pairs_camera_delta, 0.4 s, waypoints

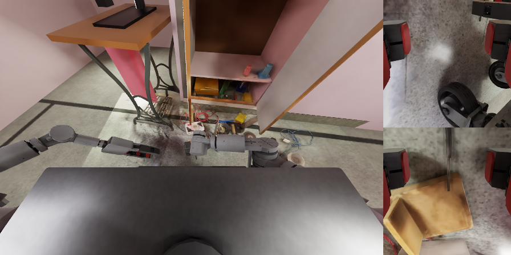R 35 217 927, -1 41 91, -99 12 -6, 106. L -284 194 782, 68 35 64, 73 -32 -60, 106. Base. Camera 931, 0 -54 -84

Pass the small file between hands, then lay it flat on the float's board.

R: position x=-1 y=+3 z=+6 rotation rx=-0.7 ry=-0.4 rz=+0.2 | L: position x=+0 y=+0 z=+0 rotation rx=-0.1 ry=-0.2 rz=-0.1 | base forward=+0 left=+0 turn_left=+0.1
